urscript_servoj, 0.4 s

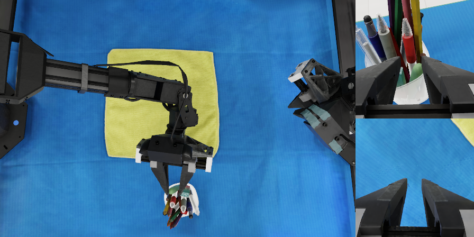R joints 1 -41 51 0 57 -48, 2 -249 167, 0 37 -93, 66 69 28, 14. L joints 2 33 -4 -61 80 127, -160 3 116, -86 5 -50, 13 98 -13, 20. Camera -162 4 791, 22 -1 -98, 1 -100 2
servoj([0.0148, -0.7083, 0.8940, -0.0061, 0.9967, -0.8344]) # right
rq_move(201) # right
servoj([0.0374, 0.5748, -0.0629, -1.0664, 1.3909, 2.2110]) # left
rq_move(177) # left

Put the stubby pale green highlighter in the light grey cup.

rq_move(203) # right
servoj([0.1226, 0.5712, -0.1749, -1.0221, 1.5160, 2.1491]) # left
rq_move(175) # left
